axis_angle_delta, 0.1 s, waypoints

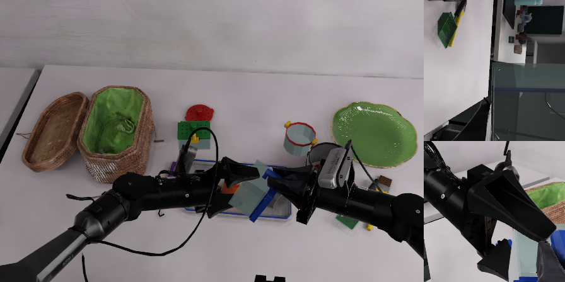R 197 -38 332, 39 91 -17, 90 -41 -15, 19. L 207 21 281, 31 -91 -28, 3 -28 96, 92. Camera -217 56 957, 62 4 -78, 6 -100 0

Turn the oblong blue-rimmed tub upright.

right position: 0.2 0.0 0.0; rotation: -0.06 0.75 0.66 0.5; gripper: 0.0
left position: 0.0 0.0 0.0; rotation: -0.81 -0.59 0.05 0.2; gripper: 5.1
